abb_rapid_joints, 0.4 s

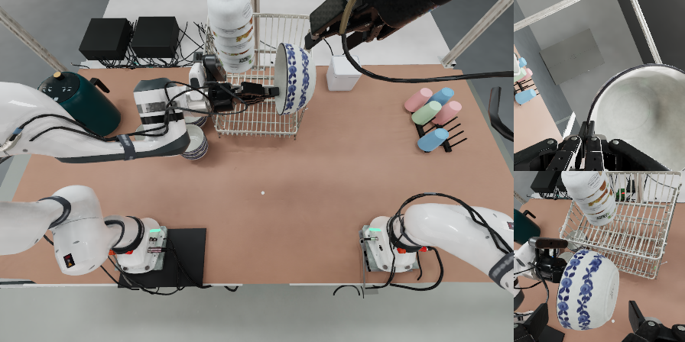R joints -6 -38 35 -97 32 100 20, 282 -105 680, 38 41 -83, 31 -90 -30, 89. L joints -65 -13 17 -135 -125 128 73, 334 -26 509, 3 -99 10, -42 8 90, 4. Camera -55 18 936, 36 1 -93, -1 -100 -2
T_ROB_R: MoveAbsJ [-6.4,-38.4,35.3,-97.4,31.6,99.8,19.6], vmax, fine, tool0;
T_ROB_R: g_MoveTo 88.6;
T_ROB_L: MoveAbsJ [-64.5,-13.1,16.6,-134.7,-124.6,128.0,73.0], vmax, fine, tool0;
T_ROB_L: g_MoveTo 4.4;

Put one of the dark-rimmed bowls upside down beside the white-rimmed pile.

T_ROB_R: g_MoveTo 89.3;
T_ROB_L: MoveAbsJ [-65.5,-7.6,15.5,-128.8,-132.3,127.5,75.9], vmax, fine, tool0;
T_ROB_L: g_MoveTo 0.0;
